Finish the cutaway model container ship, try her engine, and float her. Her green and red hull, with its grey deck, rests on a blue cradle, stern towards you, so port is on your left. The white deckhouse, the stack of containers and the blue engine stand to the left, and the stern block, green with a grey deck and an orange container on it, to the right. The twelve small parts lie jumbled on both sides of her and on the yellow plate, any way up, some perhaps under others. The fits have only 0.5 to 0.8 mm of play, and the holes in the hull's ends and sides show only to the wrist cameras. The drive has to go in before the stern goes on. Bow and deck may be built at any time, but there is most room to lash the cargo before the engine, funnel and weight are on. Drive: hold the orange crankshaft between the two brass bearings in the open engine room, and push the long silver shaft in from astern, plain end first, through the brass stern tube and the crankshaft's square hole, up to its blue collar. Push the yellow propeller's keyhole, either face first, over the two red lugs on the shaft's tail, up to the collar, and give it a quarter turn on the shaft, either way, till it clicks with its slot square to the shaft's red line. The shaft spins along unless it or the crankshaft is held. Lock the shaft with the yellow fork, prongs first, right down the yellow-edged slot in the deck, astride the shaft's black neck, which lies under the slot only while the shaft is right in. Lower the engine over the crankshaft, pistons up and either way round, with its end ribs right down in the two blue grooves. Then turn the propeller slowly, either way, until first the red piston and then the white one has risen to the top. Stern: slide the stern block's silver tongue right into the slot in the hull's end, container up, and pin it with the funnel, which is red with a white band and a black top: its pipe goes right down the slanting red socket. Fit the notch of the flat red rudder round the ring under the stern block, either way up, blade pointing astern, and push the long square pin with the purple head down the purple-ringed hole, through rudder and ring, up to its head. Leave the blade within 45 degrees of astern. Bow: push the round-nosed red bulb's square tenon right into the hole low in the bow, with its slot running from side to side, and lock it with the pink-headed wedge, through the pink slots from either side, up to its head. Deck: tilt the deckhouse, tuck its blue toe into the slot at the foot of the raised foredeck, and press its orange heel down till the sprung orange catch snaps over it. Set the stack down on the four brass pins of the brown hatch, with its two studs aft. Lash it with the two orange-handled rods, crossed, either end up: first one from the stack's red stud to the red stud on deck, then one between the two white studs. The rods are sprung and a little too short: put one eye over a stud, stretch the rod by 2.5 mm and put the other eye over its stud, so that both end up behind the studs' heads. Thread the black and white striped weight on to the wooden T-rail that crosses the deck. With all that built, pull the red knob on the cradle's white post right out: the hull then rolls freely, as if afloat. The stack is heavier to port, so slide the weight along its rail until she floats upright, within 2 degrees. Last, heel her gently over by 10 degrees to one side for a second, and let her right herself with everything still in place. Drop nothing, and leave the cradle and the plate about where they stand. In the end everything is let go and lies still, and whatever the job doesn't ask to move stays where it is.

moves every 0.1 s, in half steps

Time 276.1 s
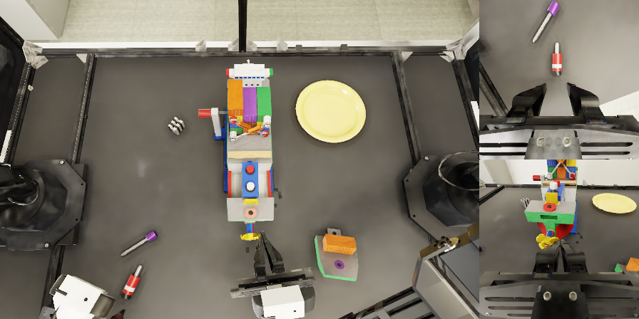C571 R510649262485529594599502515000 L437656228513594530593499462037

R501490499
R499490499
R496488501
R492488500
R489490500
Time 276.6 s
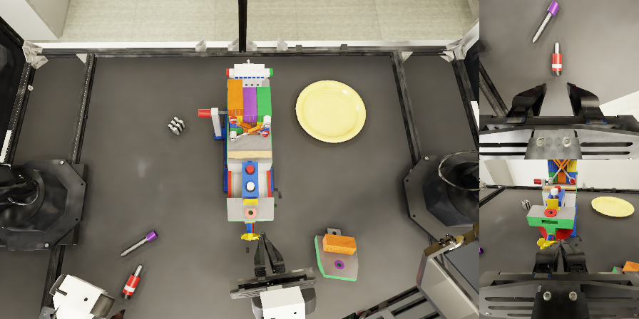C571 R510647262485529595599500516000 L437656228513594530593499462037

R484488498
R483488499
R482490501
R481494504
R486498505
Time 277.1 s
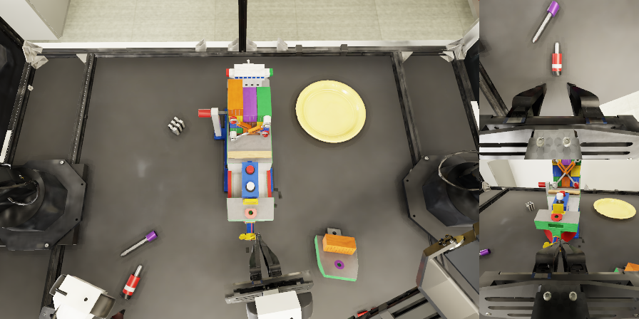C571 R507644260484529594599501517000 L437656228513594530593499462037

R490502507
R493508507
R494508508
R494510508
R494508508
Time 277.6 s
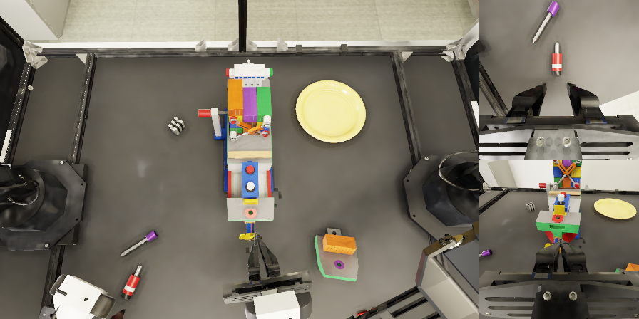C571 R507643260484529594599502517000 L437656228513594530593499462037

R496508507
R497510506
R498508504
R498506507
R500506506
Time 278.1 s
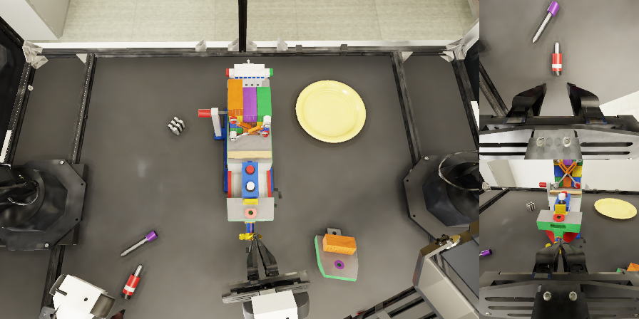C571 R506644260484529594599501516000 L437656228513594530593499462037

R500502506
R500502506
R500502503
R500502503
R500502503
R496500504
R493498507
R490498507
R490498504
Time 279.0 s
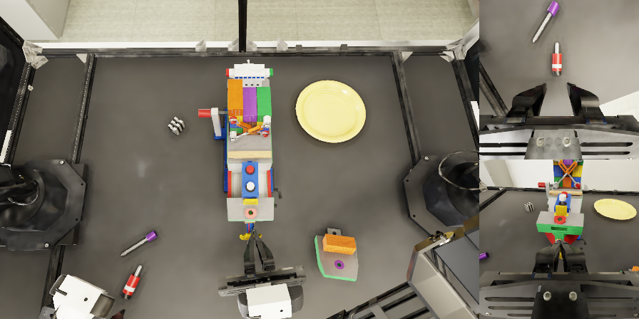C571 R505644263486529595599500514000 L437656228513594530593499462037

R493496490
R498496483
R501498483
R501498483
R501498483
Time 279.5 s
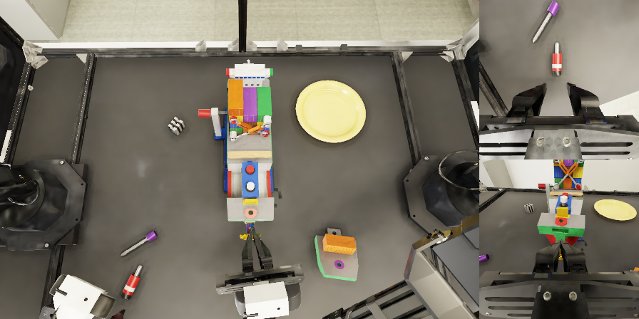C571 R505644264487529595599500514000 L437656228513594530593499462037

R500498486
R502498487
R502498487
R502500493
R502500496
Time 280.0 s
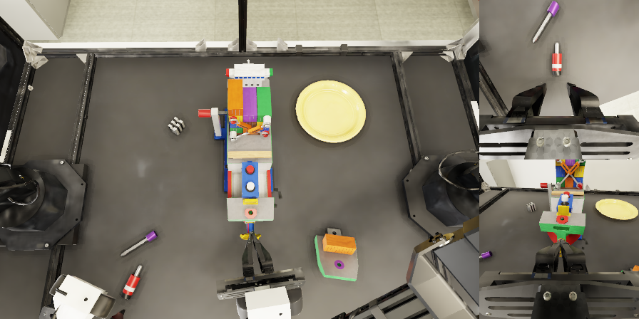C571 R504644262485529594599501516000 L437656228513594530593499462037

hold
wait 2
R505496482
R508494462499498499500
R524482458488486493540
R538472462479476487540
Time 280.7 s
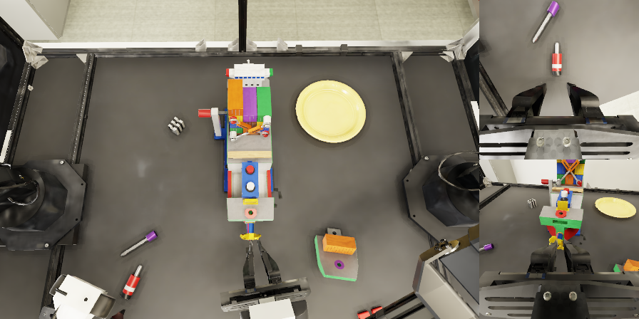C571 R507643256482533593598498520020 L437656228513594530593499462037

R554462485464460482532
R566460506451450477512
R573472522441444473500
R578484528440442471500
R580498530439442470500
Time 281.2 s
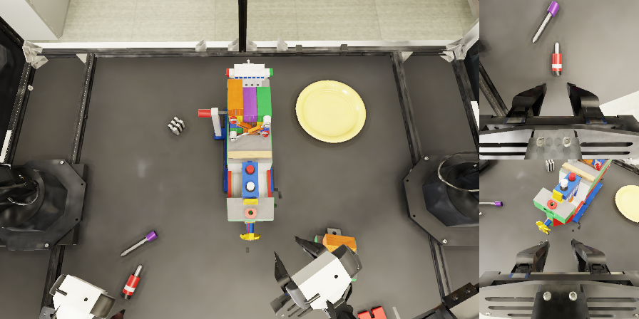C571 R522636256459569560579495561042 L437656228513594530593499462037

R580506530439444470500
R583514527439444470500
R584520520436444470500
R583524513436444470500
R583528513436448470500
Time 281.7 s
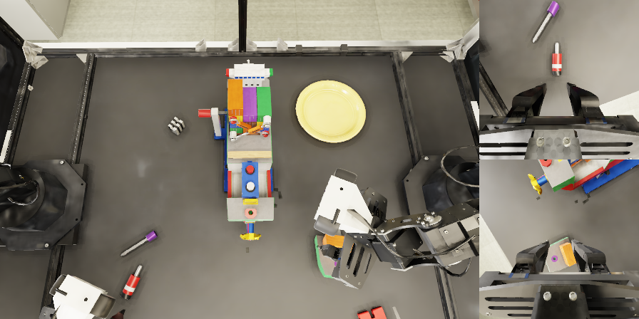C571 R540637261465594502540513591042 L437656228513594530593499462037

R579536508439454470500
R573540505440460468500
R561542501449468471500
R552540498456474476500
R534540493469482482500
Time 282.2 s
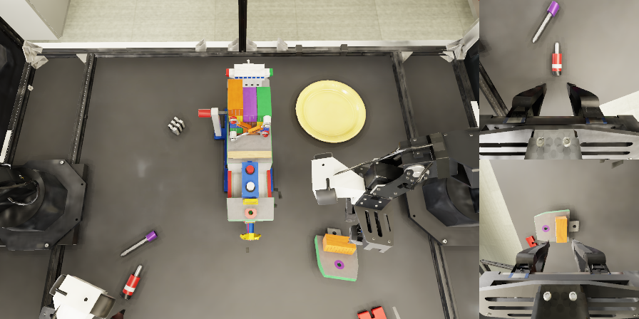C571 R553644263489592462513540591042 L437656228513594530593499462037

R519536494478490488500
R510526493486496491500
R506518497493502493500
R506514500497504494500
R503512500
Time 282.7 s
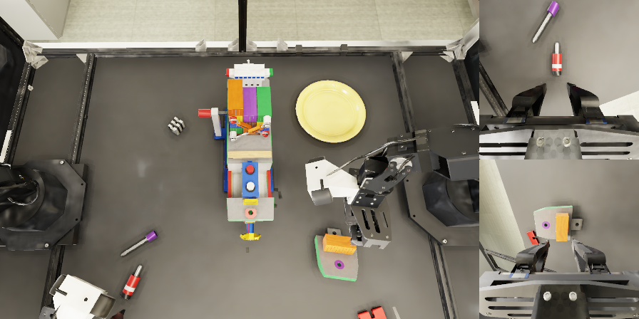C571 R554646262493589455510545589042 L437656228513594530593499462037

R506512500
R506512500496504496500
R504508502
R501506501
hold
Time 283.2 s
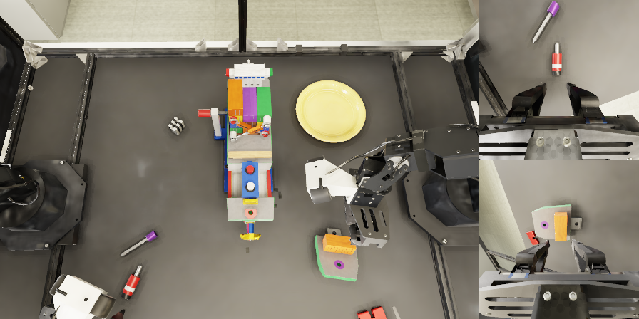C571 R554648262494589454512546588042 L437656228513594530593499462037

hold
hold
hold
R486510491501498501500
R471522483501498504500
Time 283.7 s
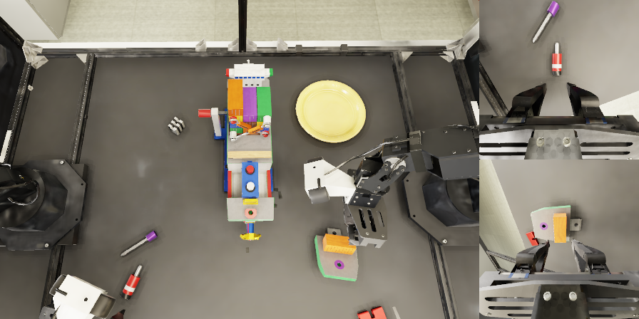C571 R554649262494589454513546588042 L437656228513594530593499462037

R480536475
R490546469501496501500
R499542473
R502532479
R502518487
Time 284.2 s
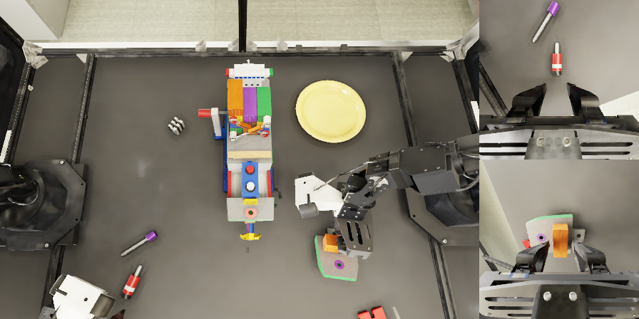C571 R551658258494589455512546588042 L437656228513594530593499462037

R500512492
R502508493500500500500
R502506493
R502504493
R503502494
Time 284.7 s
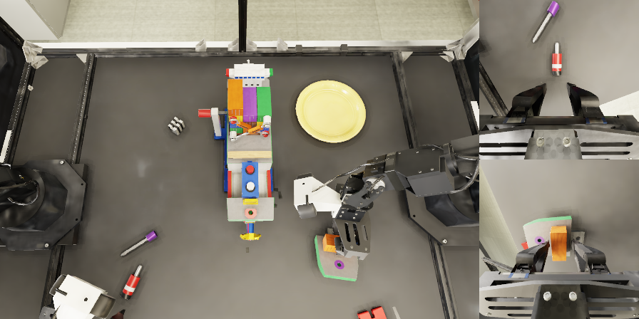C571 R551659258493589455513546588042 L437656228513594530593499462037

R504500493
R503500494
R504500493
R503498494
hold
hold
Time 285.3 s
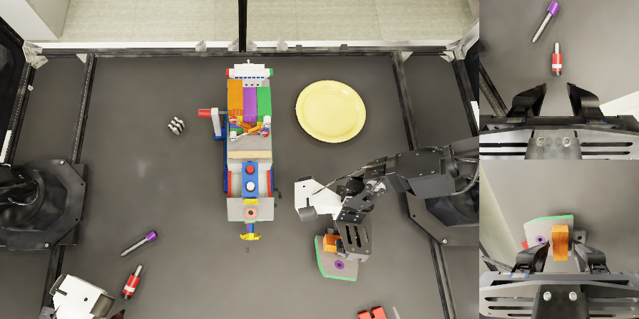C571 R552659257494589455512546588042 L437656228513594530593499462037

hold
hold
R499498501499500501460
R499498501500500500460
R499498501500500500472
R499498501500500500476
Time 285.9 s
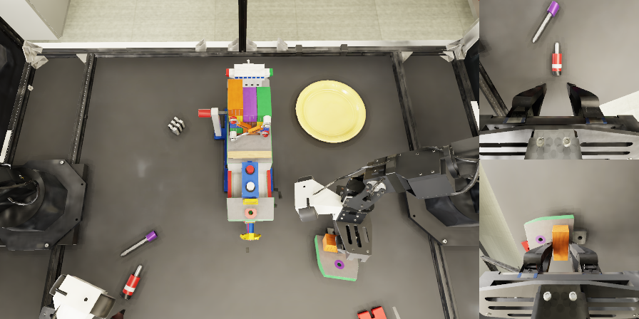C571 R552659257494589455512546588025 L437656228513594530593499462037

R499498501500502500476
R499500501500502500476
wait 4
R492476500500500503490
R486454500500500506490
R477430499503500506490
R473416498504498504490
R451402494513496502490
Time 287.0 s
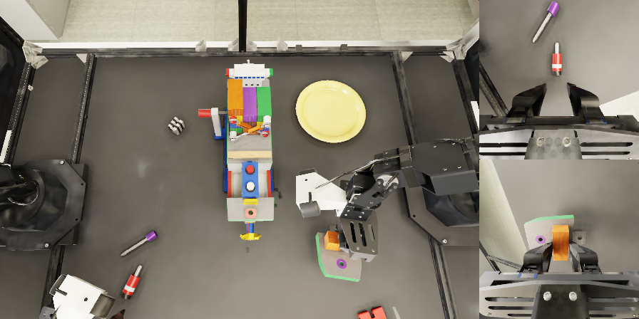C571 R549648257493590457513544589025 L437656228513594530593499462037

R434394488518492499490
R404394483527488502490
R387404482531486501490
R369430480537486498490
R361450480540486499490
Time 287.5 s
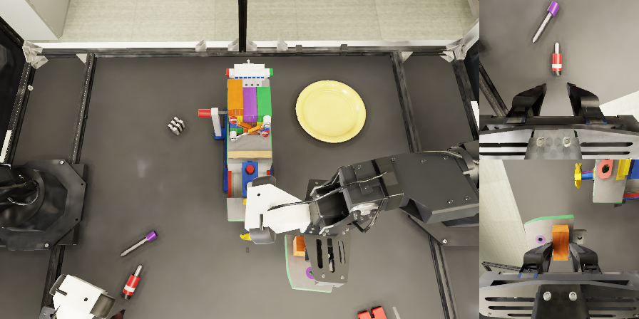C571 R527628254498597477507523597025 L437656228513594530593499462037

R369486480537488501490
R382514482534490501490
R408534490525492501490
R432542495520492501490
R456532506511494500490
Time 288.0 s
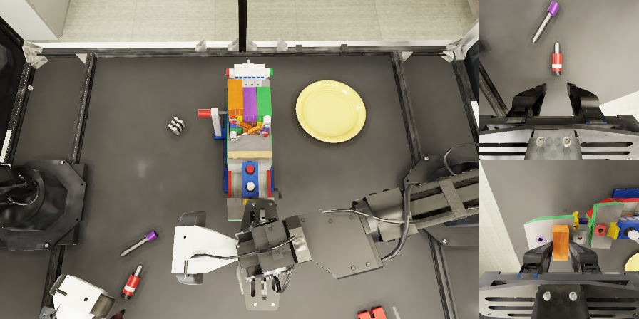C571 R508634252501600497501503600025 L437656228513594530593499462037

R471522510507496502490
R481506509
R486496505
R486492502
R487492501
R487492504
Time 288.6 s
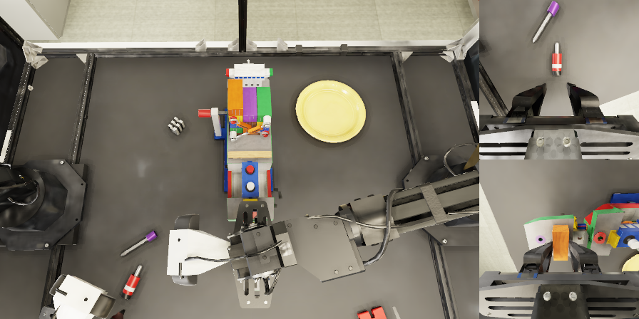C571 R506637253502600500500500600025 L437656228513594530593499462037

R487490501
R490494501
R496498501
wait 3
R498498504
R498500504
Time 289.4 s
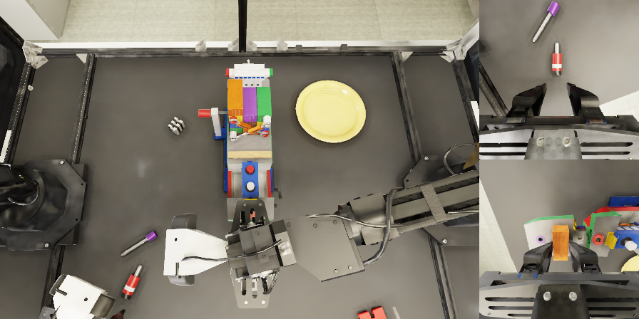C571 R505636253500600500499500600025 L437656228513594530593499462037

R500500506
R498500507
R501500507
R501500507
R501500504
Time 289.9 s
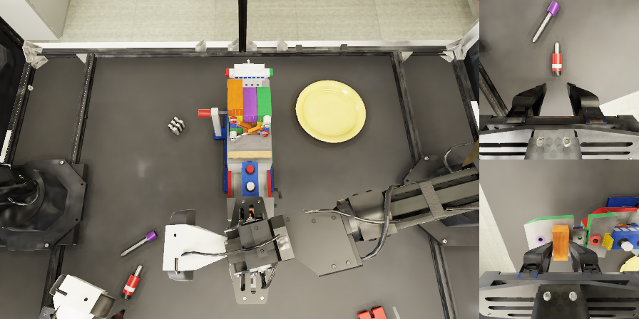C571 R505636255500600500499500600025 L437656228513594530593499462037

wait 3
R504500502
hold
R501500501
R503500503
R504500504
R504500504
R503498506
R500498506
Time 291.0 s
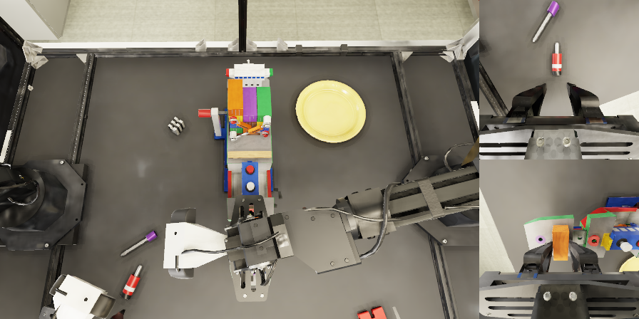C571 R505636255500600500499500600025 L437656228513594530593499462037

R501496507
R500498508
R500496508
R500498508
R500496508
R500496508
R500496508
R500496508
R500496508
R498498507
R500500506
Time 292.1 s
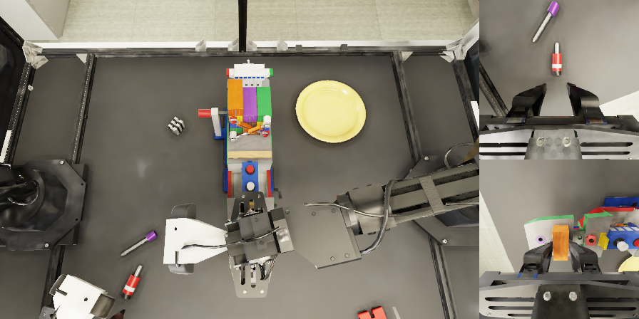C571 R505636257500600500500500600025 L437656228513594530593499462037

hold
R500500494
R500500492
R500500492
R500500494
R500500494
R500500494
R500500492
R500500494
R500500494
R500500494
R500500494
R500500494
R500500494
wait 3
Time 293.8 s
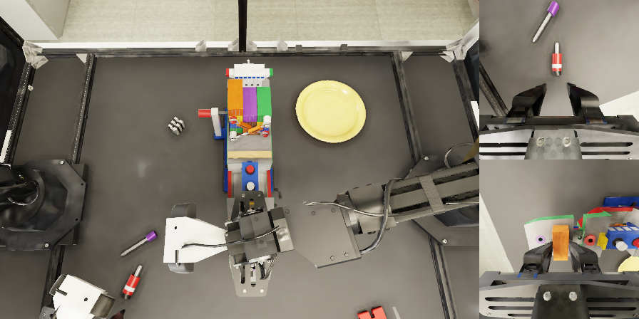C571 R505636257500600500500500600025 L437656228513594530593499462037

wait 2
R503500503
R506500500
R506502503
R505500506
R505500509
R504500510
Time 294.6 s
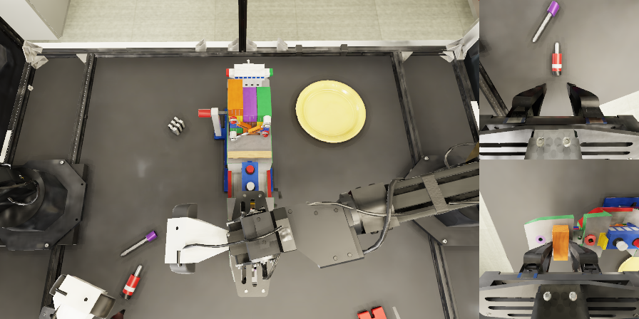C571 R505636257499600500499500600025 L437656228513594530593499462037

R502500511
R502500514
R502500514
R502500514
R501500513
R502500511
R502500511
R502500511
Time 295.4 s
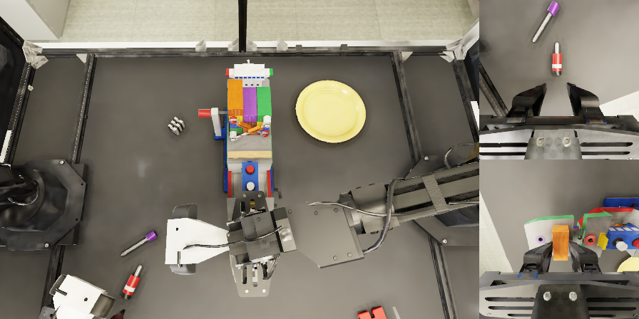C571 R505636257499600500498500600025 L437656228513594530593499462037

R501500510
R500500508
R501500507
R501500507
R501500507
R500500500
R500500500
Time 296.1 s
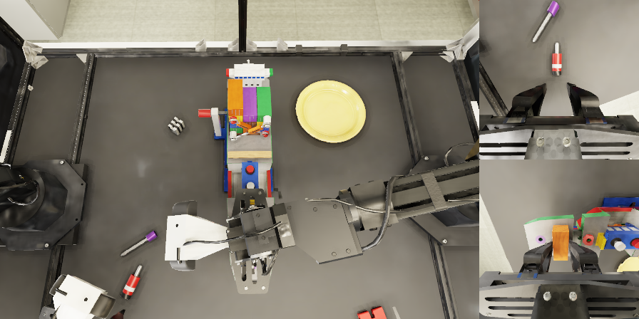C571 R505636258500600499499501600025 L437656228513594530593499462037

hold
hold
R497498500
R494498500
R494498500
R496500501
R500500500
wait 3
R499502499
R496502493
R496502496
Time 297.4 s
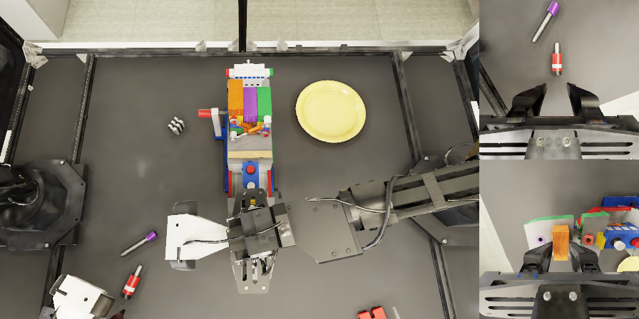C571 R505636258500600499499501600026 L437656228513594530593499462037

R496502496
R496502498
R496504501
R496502501
R496502504
R497502506
R498502507
R498500510
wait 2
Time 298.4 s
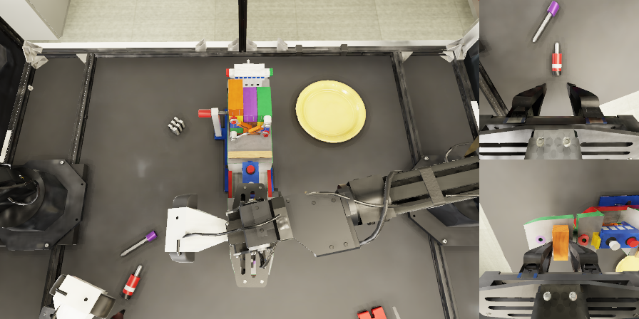C571 R505636260501600500501500600026 L437656228513594530593499462037

R502500493
R502500493
R499500493
R502500493
R499500496
R499500496
hold
hold
R499498496
R499498496
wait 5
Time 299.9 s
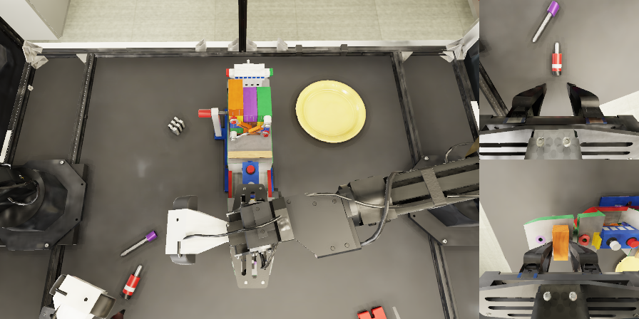C571 R505636259500600500499500600026 L437656228513594530593499462037

hold
hold
hold
R498500504
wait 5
R498500504500498500490
R500500506
R500500511
R500500511
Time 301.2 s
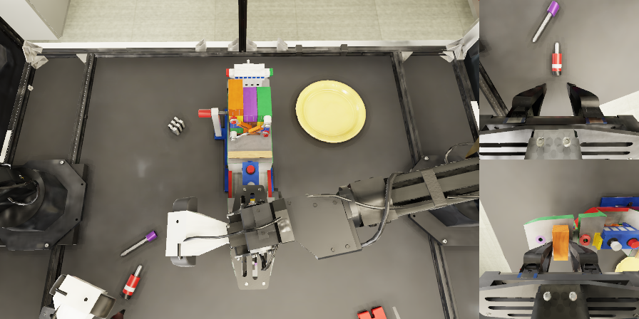C571 R505636259500600500499500600026 L437656228513594530593499462037

R498500516
R499500517
R498498521
R499500523
R499500528
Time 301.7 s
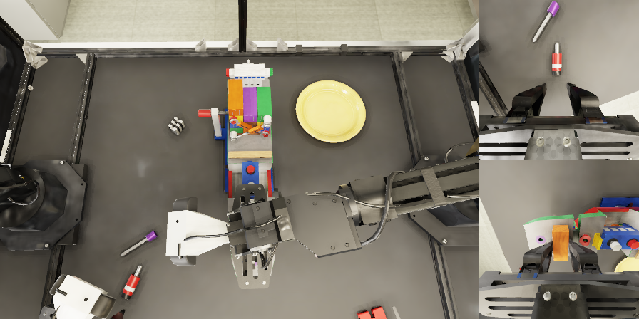C571 R505636259501600499497501600026 L437656228513594530593499462037

R498500530
R499500531
R500502530
R499500525
R499500520
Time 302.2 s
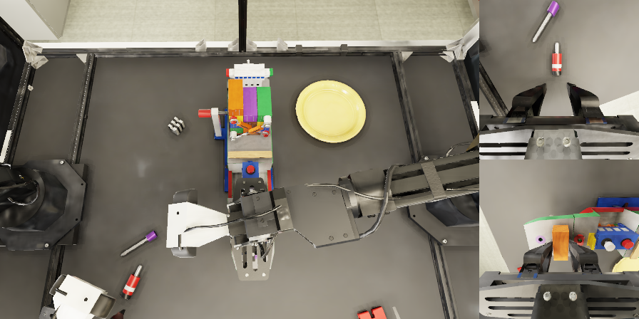C571 R505636262500600499498501600026 L437656228513594530593499462037

R499500517
R499500517
R499500517
R501500516
R501500516
R499500517
R500500514
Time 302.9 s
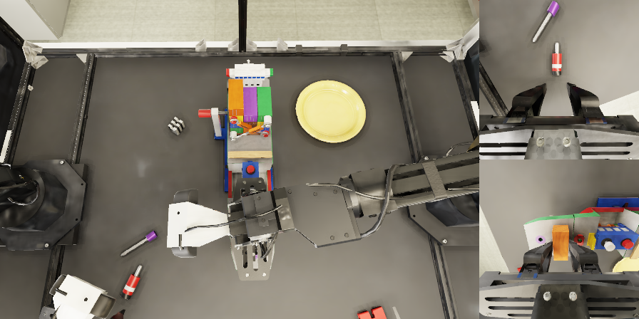C571 R505636262500600499498501600026 L437656228513594530593499462037

R499500517
R500502514
R499502517
R500500514
R500500500500502500514 L503506500517502492500
R503500486500500500512 L507514499533500483500
R502500487500500500510 L508530503546504479500
R503504480 L510540510552506479500
R501488480 L512542527537504487500
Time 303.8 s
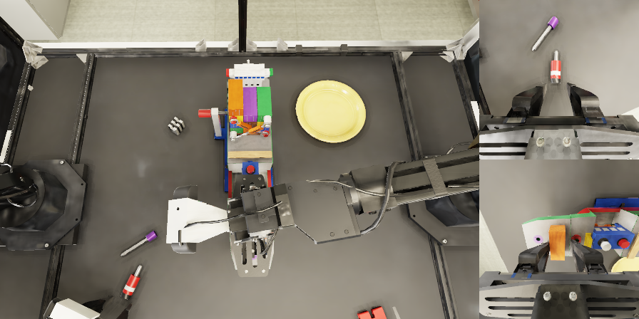C571 R505635263499600500498500600036 L439662231524581554592499462037

R496474481499498501500 L512536536519500494500
R496460484 L508524526506500497500
R498450486 L504516521
R521450475499498499515 L500512514
R541452462500496497515 L498512513
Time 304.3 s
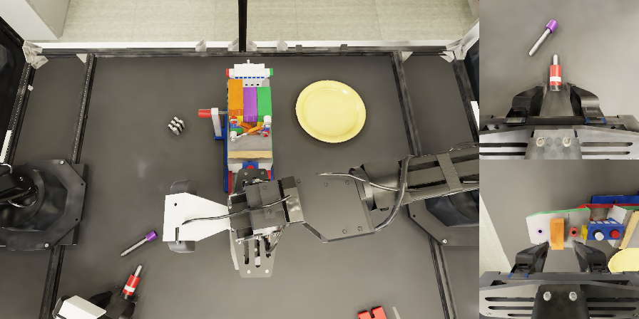C571 R506627264499600500499500600047 L440667233526578558592498461037

R576474440500490494509 L500508511
R606496417500486494500 L500504508
R624518404502482493500 L500502508
R629530401502482493500 L500502508
R631546403500482492500 L500502508
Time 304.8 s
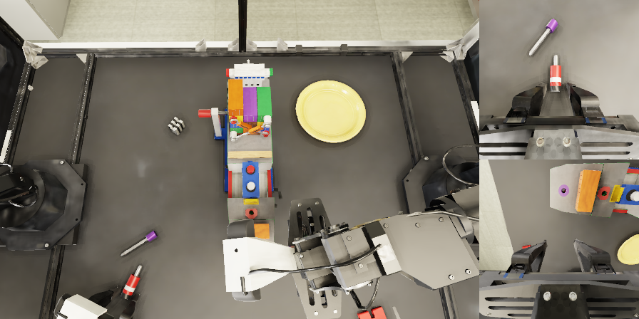C571 R528626251501600501490499600052 L440667234526577558592498461037

R630554408500484492500 L500500506
R629560410502486490500 L500500506
R629564415502486490500
R626570418502484490500
R624574422503484492500
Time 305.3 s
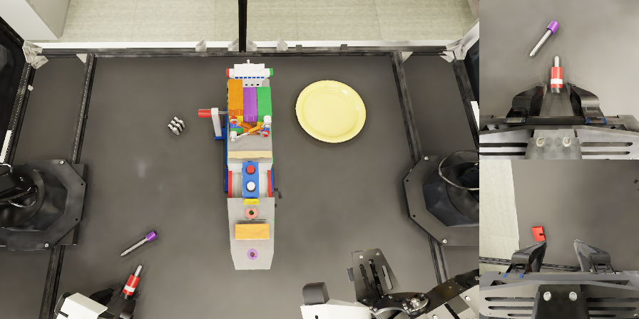C571 R553637235504600502481499598052 L440667235526577558592499461037

R616580430505486490500
R607584439506488489500
R589578452506490489500
R578578463507492490500
R555564476504494493500
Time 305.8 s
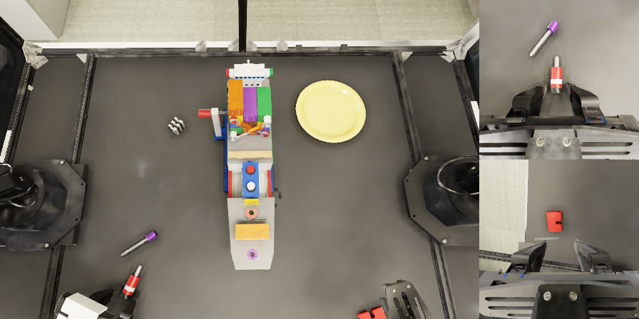C571 R570649224506600502474499597052 L440667235526577558592499461037

R539554486503496494500
R526540492503498494500
R523530495506500495500
R521524496507498493500
R523522495507498493500
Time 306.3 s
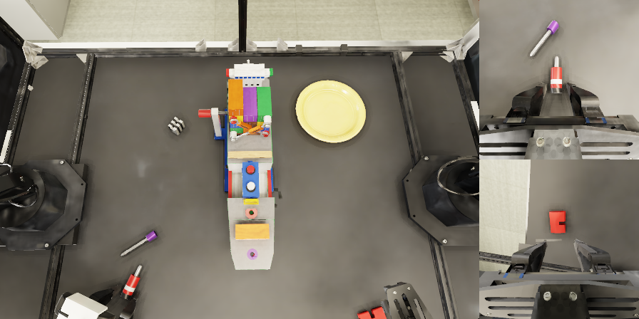C571 R571653223505600501474500597052 L440667235526577558592499461037

R521522496507498493500
R523522498507498493500
R517516498506498495500
R511510500
R506506500
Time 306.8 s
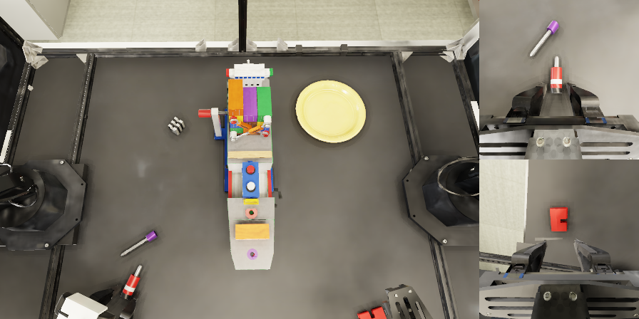C571 R573655223508600504473498596052 L440667235526577558592499461037

hold
hold
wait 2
L500500500500502500464
L500500500500502500464
L499500499500502500478
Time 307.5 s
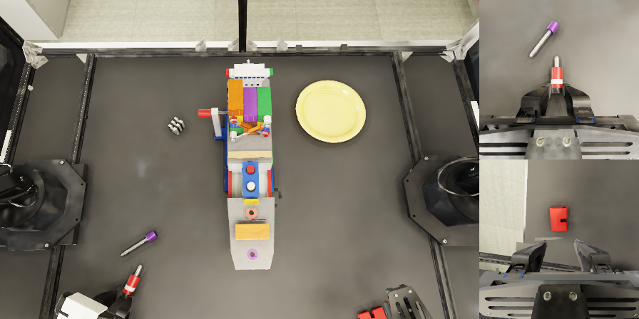C571 R573655223508600505473498596052 L440667235526577559592499461019

L499500499500500500482
L499500499500500500482
L499500499500500500482
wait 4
L502478493497500500490
L505456487494502500490
L513432505500510506490
L516420523507518510490
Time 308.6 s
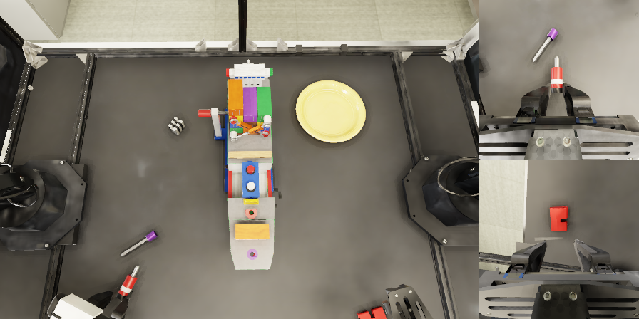C571 R574655223508600505473498596052 L440660235526577558590502457019

L538408552516534523490
L555402580524550535490
L575396592531560545490
L585392591535566549490
L592396584539570557490
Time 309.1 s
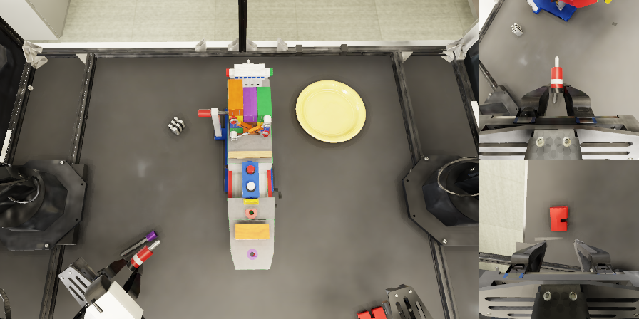C571 R574655223508600505473498596052 L453639252526573563555543428019

L595400578543572561490
L598414570544568568490
L600424563546566572490
L602434553546560575490
L600438549545558578490
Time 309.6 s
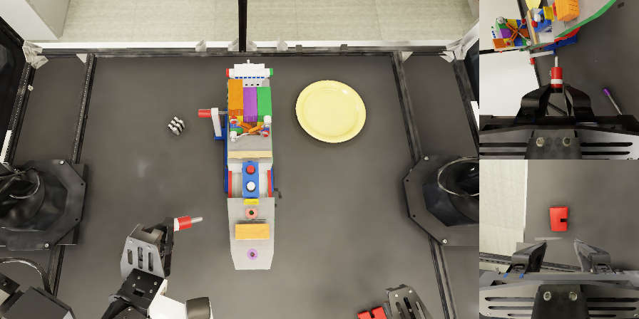C571 R574655223508600505473498596052 L472623266522563575474577442019

L601446540542552583490
L602450536540548586490
L600462525535542588490
L597472513531538589490
L589486499524532581490
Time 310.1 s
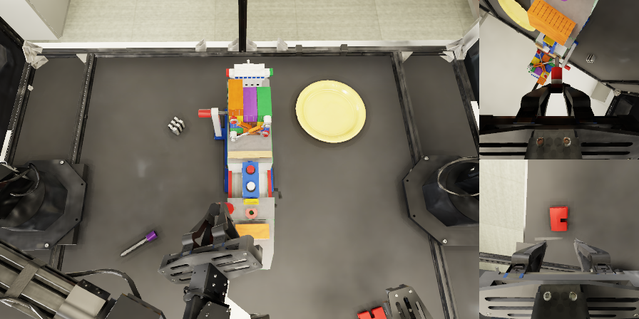C571 R574655223508600505473498596052 L492617271508551585410541484019

L580494491519526573490
L565504488514518558490
L554512488510512548490
L534516495506506530490
L521518505504502516490
